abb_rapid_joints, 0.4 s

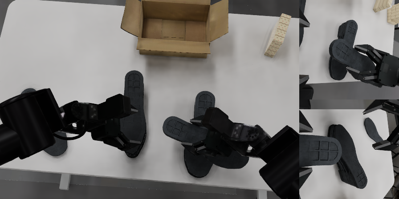R joints -31 -47 47 -112 -26 39 38, 424 -61 142, 18 71 -68, 97 -23 1, 60. L joints -45 59 -60 -120 42 41 -28, 409 85 175, 18 -68 -71, -97 -24 -2, 78. Camera 142 6 1094, 36 5 -93, 15 -99 0
T_ROB_R: MoveAbsJ [-30.9,-46.7,47.2,-112.2,-26.0,38.6,37.7], vmax, fine, tool0;
T_ROB_R: g_MoveTo 59.9;
T_ROB_L: MoveAbsJ [-44.9,59.2,-59.7,-120.3,41.9,40.7,-27.7], vmax, fine, tool0;
T_ROB_L: g_MoveTo 78.5;

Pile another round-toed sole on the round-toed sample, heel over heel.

T_ROB_R: MoveAbsJ [-23.1,-44.7,40.1,-115.8,-32.1,45.0,21.7], vmax, fine, tool0;
T_ROB_R: g_MoveTo 26.8;
T_ROB_L: MoveAbsJ [-35.4,65.8,-53.5,-124.3,54.6,41.0,-7.7], vmax, fine, tool0;
T_ROB_L: g_MoveTo 79.4;
